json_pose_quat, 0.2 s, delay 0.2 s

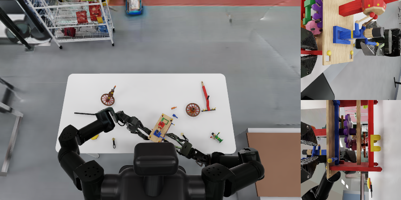R 274 -72 135, 49 87 4, -87 49 -1, 22. L 284 17 62, -43 -75 -50, -87 49 0, 8. Camera 29 1 1346, 37 1 -93, 1 -100 -1
{"right": {"position": [0.274, -0.072, 0.135], "rotation": [0.623, -0.351, 0.598, 0.361], "gripper": 0.022}, "left": {"position": [0.284, 0.017, 0.062], "rotation": [0.434, 0.436, -0.748, 0.251], "gripper": 0.008}}

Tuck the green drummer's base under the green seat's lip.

{"right": {"position": [0.270, -0.074, 0.135], "rotation": [0.621, -0.352, 0.599, 0.364], "gripper": 0.023}, "left": {"position": [0.285, 0.017, 0.062], "rotation": [0.434, 0.436, -0.747, 0.252], "gripper": 0.000}}
